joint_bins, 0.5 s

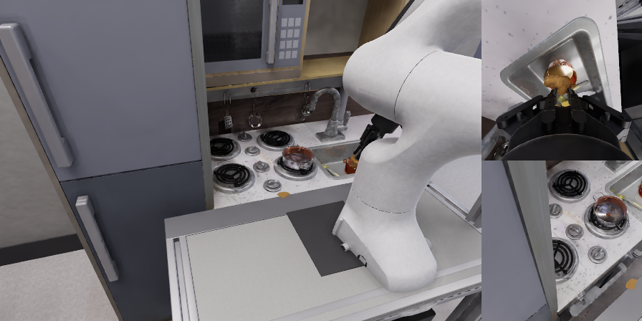R joints -77 27 33 -146 19 161 9, 338 -230 82, 16 34 -93, -87 49 2, 22. Camera -308 359 588, 79 -22 -57, -27 -96 0

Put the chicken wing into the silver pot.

129 127 128 128 129 128 128 0
